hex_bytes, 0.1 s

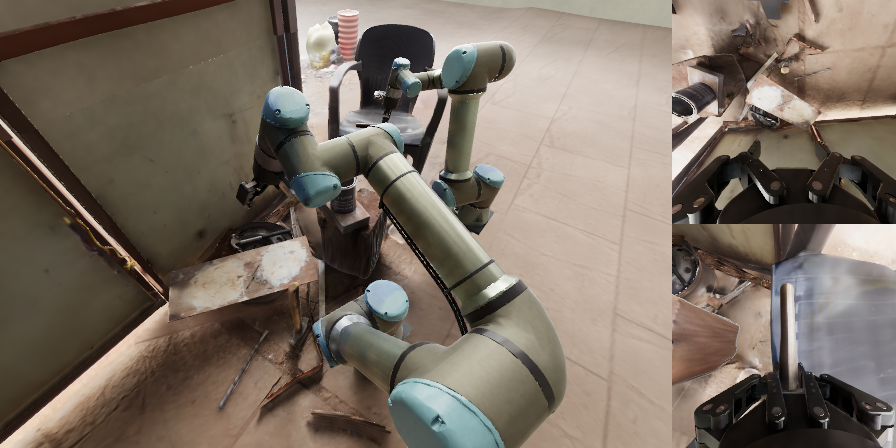R 250 784 1377, -14 99 2, 28 1 96, 30. L -189 500 543, -36 89 28, -64 -2 -77, 88. Camera 919, 0 75 66, 100 0 0

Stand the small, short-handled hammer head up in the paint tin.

8136A6788829753818FEB800800800800800800000
